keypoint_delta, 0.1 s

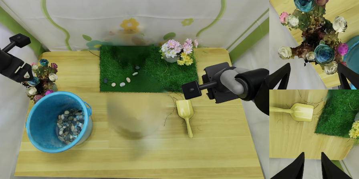R 228 489 170, 0 99 15, -25 -14 96, 26. L -418 527 244, -2 100 2, 90 3 -43, 75. Camera 731, -1 95 33, 100 2 0

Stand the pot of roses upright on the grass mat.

R500500500499500504501501495 L509524499506500499497500500
